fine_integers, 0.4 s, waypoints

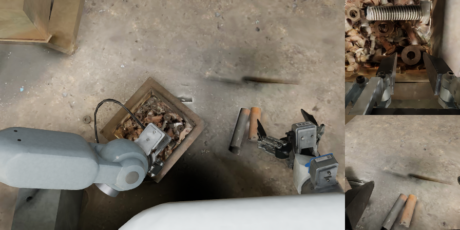R 311 -213 231, 81 13 -57, 16 -99 1, 101. L 253 79 77, 17 -17 -97, -69 -73 0, 33. Camera 106 40 1189, 22 -1 -98, -6 -100 0
31056,-21317,23109,-27182,-2323,-14267,10140,25306,7947,7743,28163,-11165,3401,3317

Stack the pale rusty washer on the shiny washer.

31056,-21317,23109,-27182,-2323,-14267,10140,25244,7928,7821,28166,-11158,3493,2070
